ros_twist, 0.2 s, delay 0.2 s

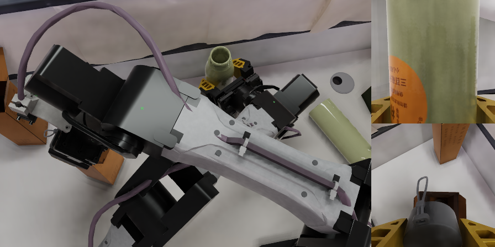R 251 156 277, 25 52 -82, 88 -48 -3, 46. L 389 -115 111, 85 38 -36, -44 90 -9, 56. Camera 46 18 802, 34 -6 -94, -18 -98 0

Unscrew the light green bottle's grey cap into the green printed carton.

right_twist: {linear: {x: 0.000, y: 0.000, z: 0.000}, angular: {x: 0.01, y: 0.00, z: 0.04}}
right_gripper: {position: 0.000}
left_twist: {linear: {x: -0.001, y: 0.002, z: 0.000}, angular: {x: 0.00, y: 0.02, z: -0.03}}
left_gripper: {position: 0.094}
